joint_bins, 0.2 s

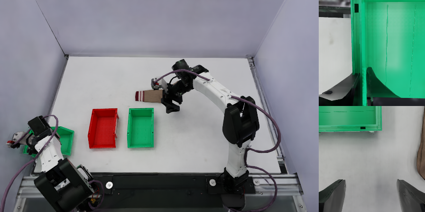R joints 29 112 96 -56 -35 -53, 335 -38 125, -4 62 -78, 100 -1 -6, 62. L joints 39 61 31 -31 -29 -45, 133 496 52, 2 64 -77, 100 3 5, 3. Camera -177 12 946, 52 -1 -85, -1 -100 1

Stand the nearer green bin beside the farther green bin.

114 118 116 119 123 111 184 123 122 137 109 124 122 0
